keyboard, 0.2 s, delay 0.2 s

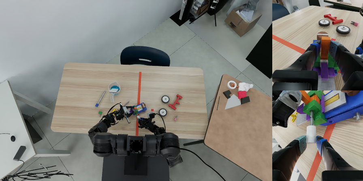R 15 1265 240, -68 48 55, 71 64 31, 15. L -21 1228 312, 89 12 43, 43 2 -90, 13. Camera 1324, -1 94 35, 100 1 0

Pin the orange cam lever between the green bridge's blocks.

R> x15 L> d2 r2 w2 e1 x13
